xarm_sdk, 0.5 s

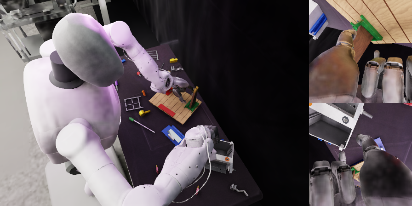R 476 -306 180, 23 -23 -95, -86 -50 -9, 42, tips -54 -69 198, -51 -121 198, -27 -77 97, -7 -80 91, 11 -88 81. L 570 9 84, 22 -46 -86, 89 45 -1, 63, tips -56 60 196, -56 133 197, -27 77 97, -6 80 92, 12 87 83. Camera 120 -559 1063, 22 52 -83, 92 -40 -1
right.set_servo_cartesian([476.1, -306.3, 179.8, -174.7, -18.2, -61.6])
right.set_gripper_position(376)
right.move_thumb(-53.9, -68.9, 197.5)
right.move_index(-51.4, -121.3, 198.1)
right.move_middle(-27.1, -77.3, 96.5)
right.move_ring(-6.6, -79.9, 91.0)
right.move_little(11.0, -88.0, 81.0)
left.set_servo_cartesian([569.9, 9.3, 84.4, -179.4, 30.9, 117.1])
left.set_gripper_position(548)
left.move_thumb(-56.0, 59.5, 196.5)
left.move_index(-55.7, 133.2, 197.2)
left.move_middle(-27.2, 77.1, 97.2)
left.move_ring(-6.5, 80.5, 92.4)
left.move_little(12.0, 87.4, 83.2)

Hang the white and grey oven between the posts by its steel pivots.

right.set_servo_cartesian([503.5, -349.9, 143.0, -178.6, -42.9, -41.5])
right.set_gripper_position(369)
left.set_servo_cartesian([569.8, 9.3, 84.3, -179.4, 30.9, 117.2])
left.set_gripper_position(579)
left.move_thumb(-55.7, 60.2, 196.5)
left.move_index(-55.4, 132.5, 197.1)
